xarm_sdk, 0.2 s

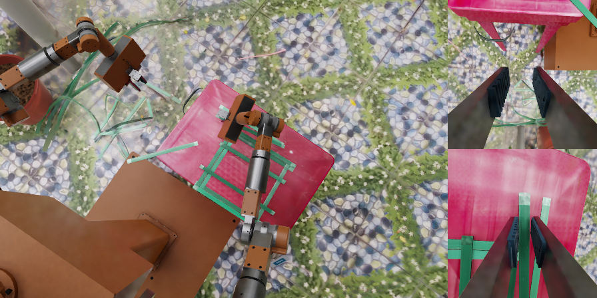R 551 -30 49, 10 36 -93, 98 12 15, 14. L 478 288 114, 1 -34 -94, -100 0 -1, 27. Camera 241 -193 1164, 18 10 -98, 53 -85 2
right.set_servo_cartesian([550.7, -30.0, 49.4, 170.7, -20.0, 100.1])
right.set_gripper_position(134)
left.set_servo_cartesian([478.3, 288.1, 114.4, -179.7, -20.0, -90.1])
left.set_gripper_position(264)

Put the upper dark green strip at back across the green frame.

right.set_servo_cartesian([543.1, -34.7, 55.4, 170.6, -20.1, 99.0])
right.set_gripper_position(0)
left.set_servo_cartesian([478.3, 288.2, 114.5, -179.7, -20.0, -90.0])
left.set_gripper_position(265)
